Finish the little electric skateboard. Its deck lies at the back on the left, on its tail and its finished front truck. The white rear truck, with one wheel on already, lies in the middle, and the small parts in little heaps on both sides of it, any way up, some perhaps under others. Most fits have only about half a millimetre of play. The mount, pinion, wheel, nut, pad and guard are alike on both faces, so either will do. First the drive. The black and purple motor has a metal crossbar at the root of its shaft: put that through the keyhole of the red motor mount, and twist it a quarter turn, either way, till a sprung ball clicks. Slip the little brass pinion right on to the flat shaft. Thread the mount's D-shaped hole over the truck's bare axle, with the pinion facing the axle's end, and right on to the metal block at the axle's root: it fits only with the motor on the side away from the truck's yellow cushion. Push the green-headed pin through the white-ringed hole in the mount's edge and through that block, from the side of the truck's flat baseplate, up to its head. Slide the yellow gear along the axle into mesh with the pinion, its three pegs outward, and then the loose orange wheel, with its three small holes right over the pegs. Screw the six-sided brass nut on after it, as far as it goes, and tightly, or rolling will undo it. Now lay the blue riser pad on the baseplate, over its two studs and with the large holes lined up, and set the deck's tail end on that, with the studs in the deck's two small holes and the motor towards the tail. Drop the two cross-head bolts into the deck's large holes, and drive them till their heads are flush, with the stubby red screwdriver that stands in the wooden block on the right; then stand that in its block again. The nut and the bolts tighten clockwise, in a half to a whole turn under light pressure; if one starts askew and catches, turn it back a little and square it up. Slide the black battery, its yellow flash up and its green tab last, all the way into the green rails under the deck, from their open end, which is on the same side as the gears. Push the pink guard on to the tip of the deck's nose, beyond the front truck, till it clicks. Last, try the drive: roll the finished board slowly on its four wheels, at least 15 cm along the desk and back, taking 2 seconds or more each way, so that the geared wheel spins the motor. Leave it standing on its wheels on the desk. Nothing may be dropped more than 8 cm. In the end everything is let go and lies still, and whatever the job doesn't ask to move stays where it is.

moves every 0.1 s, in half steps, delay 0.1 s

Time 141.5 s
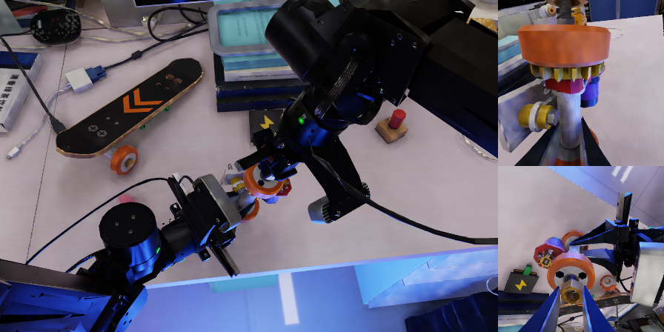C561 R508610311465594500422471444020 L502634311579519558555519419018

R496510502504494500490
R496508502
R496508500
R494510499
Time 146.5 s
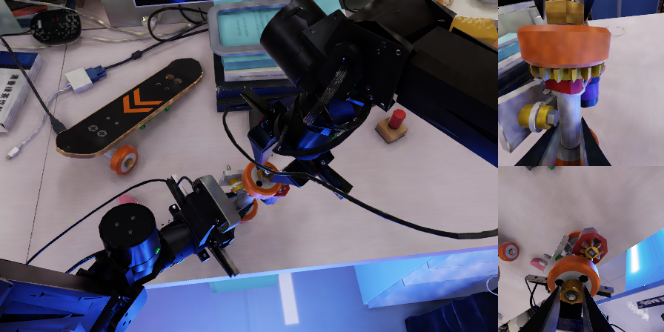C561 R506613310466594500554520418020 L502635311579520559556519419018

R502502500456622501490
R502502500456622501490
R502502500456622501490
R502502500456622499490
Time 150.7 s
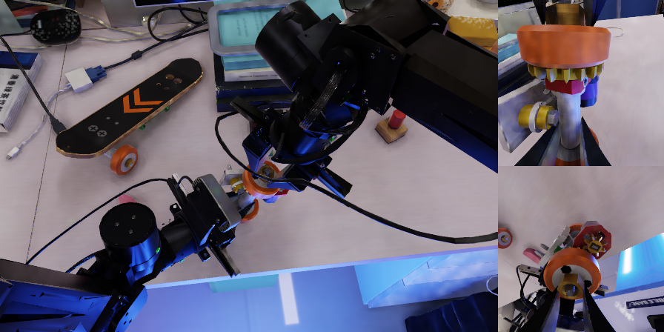C561 R505613308465594497565523428020 L502635311579520558555519418018

R511500513492538497490
R511500511500514496490
R511502511502510496490
R511502511502508496490
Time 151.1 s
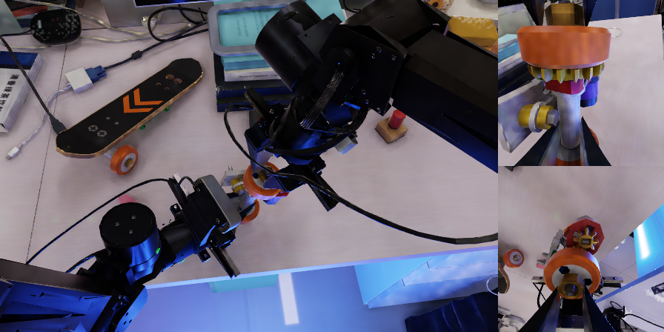C561 R504613308464593498555519419020 L502635311579520557554519418018

R511502511502506496490
R511500511504506496490
R511502511504504496490
R509502509504504496490
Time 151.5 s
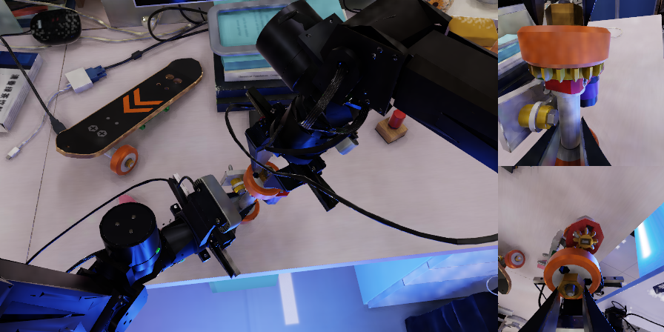C561 R505613308464593498554519418020 L502634311580519557554519418018

R509502509503504494490
R509502509503502494490
R509502507503502494490
R509506507
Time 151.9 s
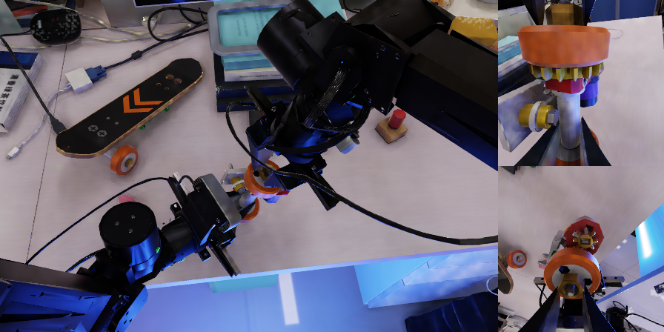C561 R505612309464593499553519418020 L502634311579519558555519418018

R509504507
R507504507
R507504507
R510504505
R510504505
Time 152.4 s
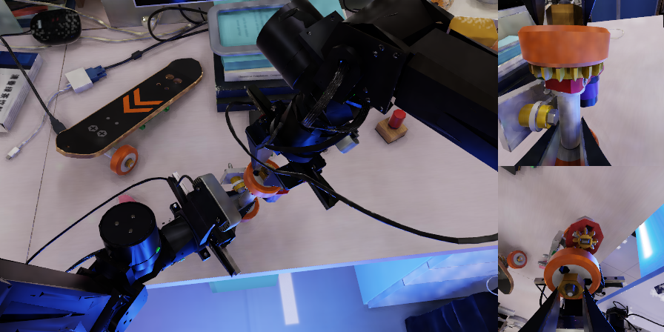C561 R505612309464593499553519418020 L502634312579519558555519419018

R510504505
R510504505
R510504505492526497490
R510504505484550496490
R510504505478566498490
R510502503474570497490
R510502501482548496490
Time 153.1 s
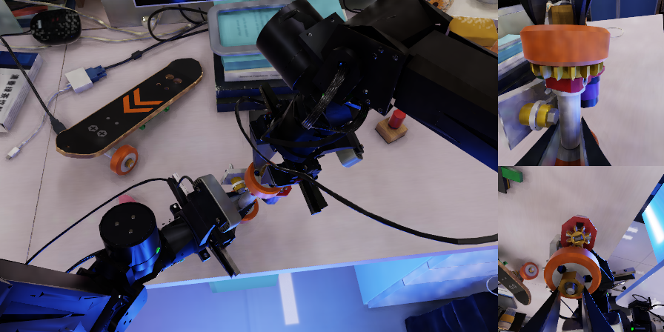C561 R504613310464593500524509403018 L502634311579520558555519418018

R510502499490524495490
R508502499496508496490
R508502497
R508502497
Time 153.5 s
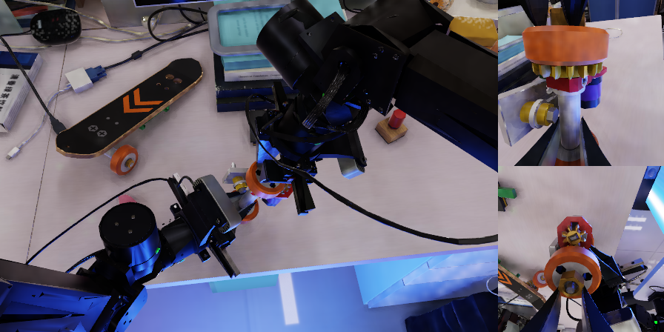C561 R505613310464593500514506401018 L502634311580519557554519418018

R508502497
R508502497
R506502497
R506502497
R506502497
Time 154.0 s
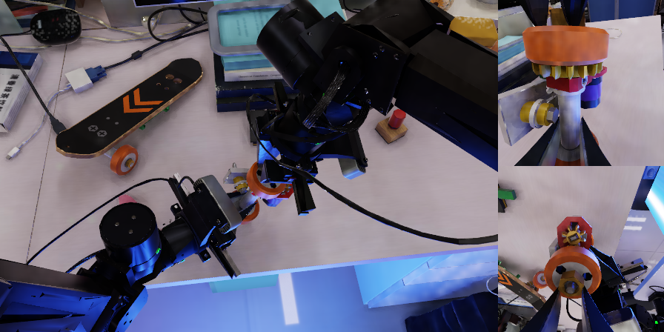C561 R505613310465594500514505401018 L503634311580519557554519418018

R504502498
R504502498
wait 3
R502502500484542500490
R502502500470582501490
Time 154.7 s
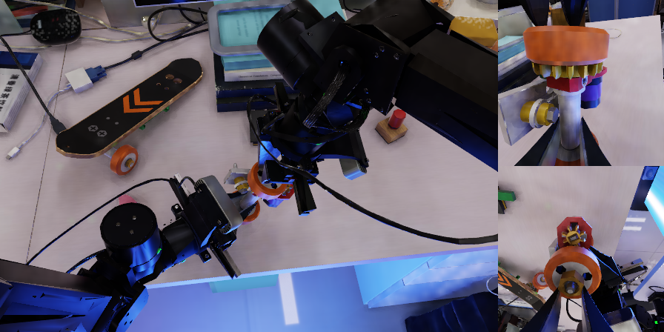C561 R505613310465594500508503400018 L503634311580519557554519418018

R500500498474568501490
R499498494486534503490
R495498491493510505490
R493498491496502504490
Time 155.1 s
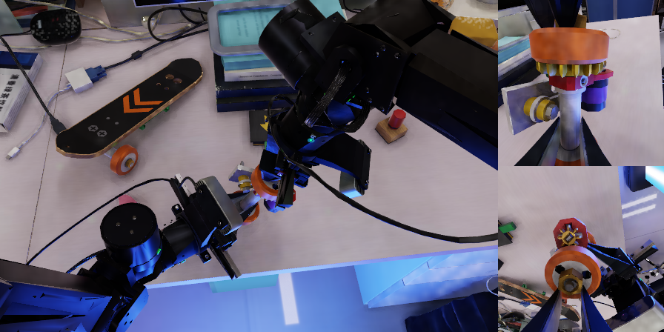C561 R506613311467594502478494403017 L503634311580519556553520418018

R493498491496500504490
R493498491496500504490
R493498491
R493498491
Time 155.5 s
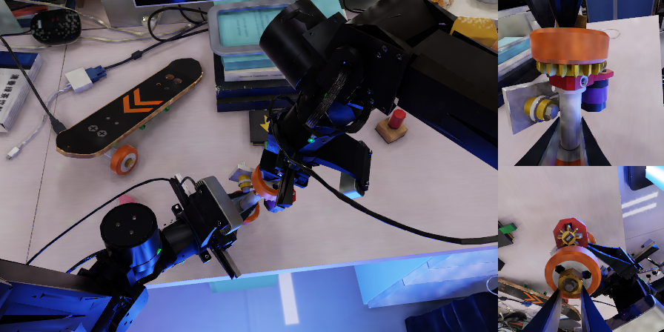C561 R506613311467594502477494403017 L503634311580519557553520418018

R493498491
R493498491
R493498491
R493498493
R493498493
R493498493498498504516
R493498493498498504516
R493498493498498504513
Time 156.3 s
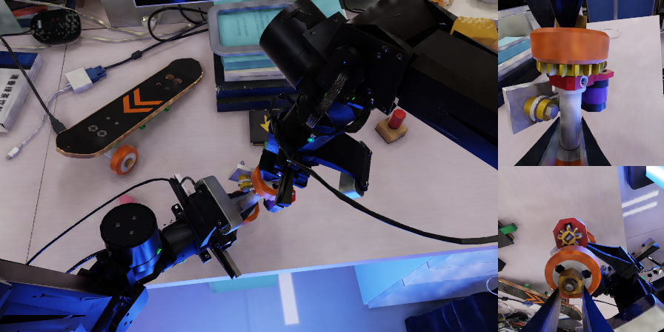C561 R507613312468595502475494403030 L502634312578519559556519420018

R487496491497494506500 L507502491500506500490
R483496490497494508500 L511504487500510502490
R485496490497494508500 L511502487500510502490
R485496492497496506500 L511504489500508502490
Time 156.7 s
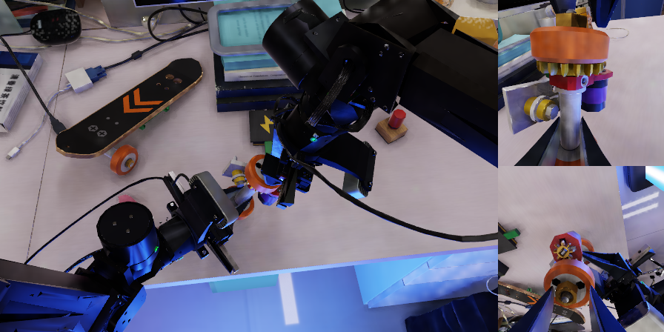C561 R508614311468595501475493403032 L501634312578519560557519420018

R492492499502498504500 L509502493
R502490504504500500500 L504502496
R509494507502494504500
R516496504501488508500
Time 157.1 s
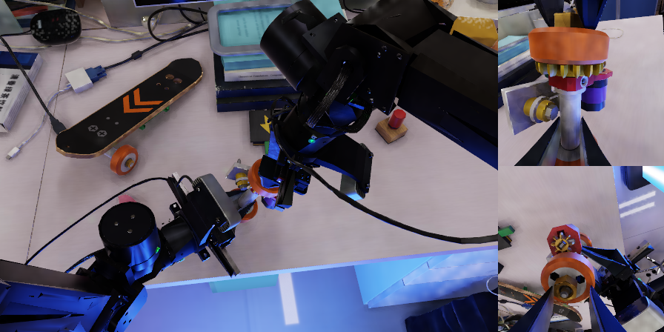C561 R507613311466594500478492403032 L502634311579519558555520419018

R516498504501490508500
R516500504501490510500
R516502504501488512500
R514502503501488510500
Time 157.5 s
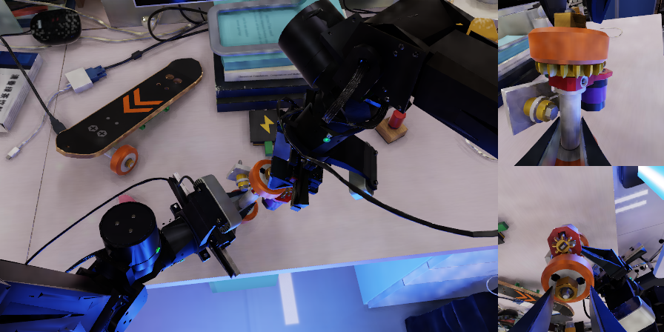C561 R509613310459591495486488402032 L502634311580520557554520418018

R512500505523452506500
R507498507546414505500
R505496507558390506500
R504496504560384504500
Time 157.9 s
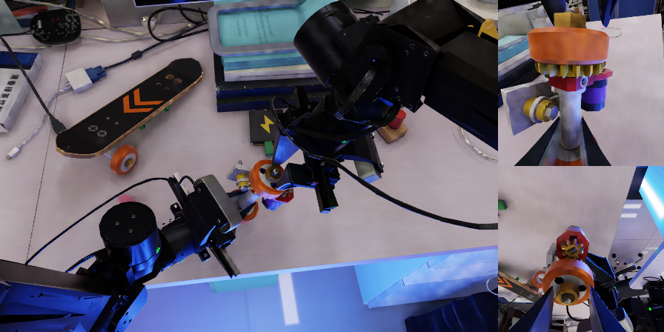C561 R510614310457590494529507405032 L502634311580519557554520418018

R504496504538424502500
R504496504518466500500
R506500505506492499500
R508502505
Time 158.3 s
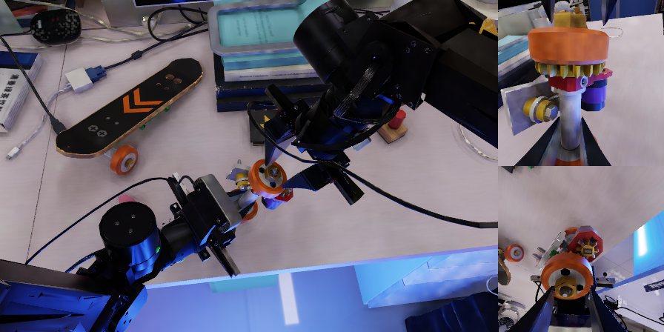C561 R510613309457590494558522422032 L502634311579520558554520419018

R505502507
R505502507
R508500505
R506500505
R506502505
R504500504
R504500502
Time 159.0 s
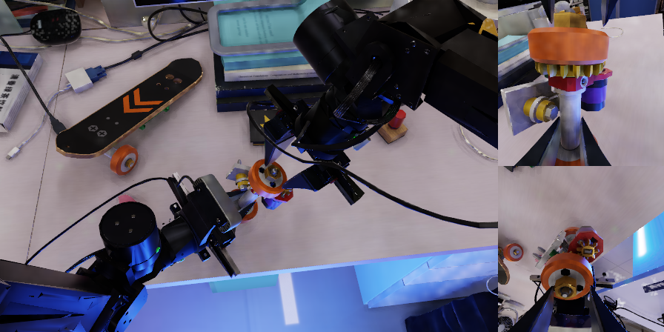C561 R510613310457590494558523422032 L502634311579520558554520419018

hold
hold
hold
R496500502500498496500
R489502505503494494500
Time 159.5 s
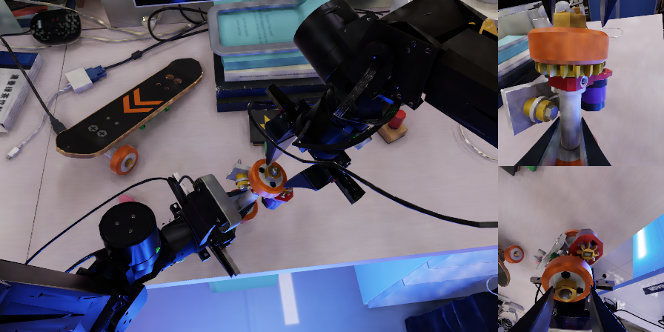C561 R510613310458591495558523422032 L502634311579519558555520419018

R487504505503494494500
R490504499500494496500
R494502499
R494502499498498500468
